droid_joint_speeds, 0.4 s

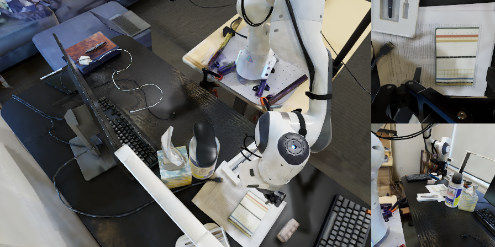R joints 26 30 7 -108 -6 138 38, 536 346 139, 0 0 -100, 1 100 0, 87. Camera 860 320 951, -40 -35 -85, -66 75 0

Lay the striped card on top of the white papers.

done
